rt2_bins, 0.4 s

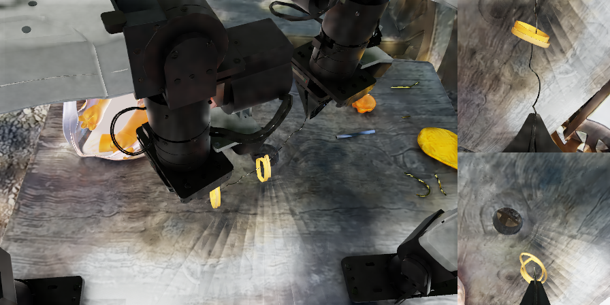R 219 -157 185, -2 1 -100, -87 -50 1, 0. L 106 34 183, -1 2 -100, -86 -52 0, 0. Camera -76 8 566, 51 -7 -86, -8 -100 4

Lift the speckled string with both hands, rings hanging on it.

0 128 128 128 128 128 128 255 127 129 127 129 129 128 255
